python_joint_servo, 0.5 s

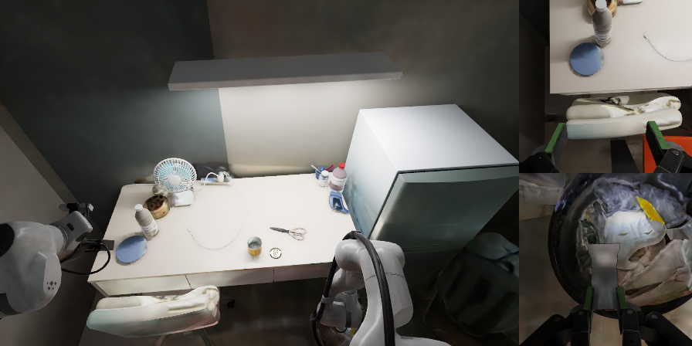R joints -9 90 0 -112 0 201 77, 332 -437 344, -1 0 -100, -100 -10 1, 29. L joints 4 -63 6 -161 2 127 11, 350 436 1124, 47 0 -88, -2 -100 -1, 91. Camera -113 -42 1866, 70 -4 -71, -7 -100 -2
right.servo_j([-0.153, 1.565, 0.000, -1.959, 0.007, 3.511, 1.350])
right.gripper.move(0.029)
left.servo_j([0.069, -1.095, 0.108, -2.818, 0.032, 2.218, 0.194])
left.gripper.move(0.091)

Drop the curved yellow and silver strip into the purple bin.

right.servo_j([-0.159, 1.570, 0.004, -1.957, 0.007, 3.527, 1.351])
right.gripper.move(0.010)
